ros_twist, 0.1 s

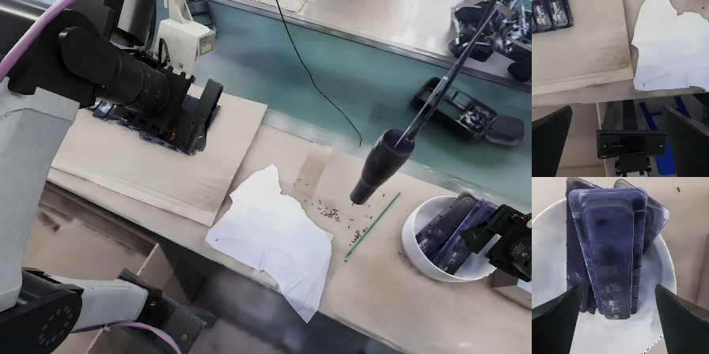R 455 -294 109, 66 19 -73, 7 -98 -20, 69. L 273 263 309, 49 0 -87, 1 -100 1, 87. Camera 106 3 703, 38 23 -90, 51 -86 0

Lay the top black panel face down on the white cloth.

right_twist: {linear: {x: 0.008, y: 0.004, z: -0.020}, angular: {x: 0.01, y: 0.03, z: 0.00}}
right_gripper: {position: 0.068}
left_twist: {linear: {x: 0.000, y: 0.000, z: 0.000}, angular: {x: 0.00, y: 0.00, z: 0.00}}
left_gripper: {position: 0.087}
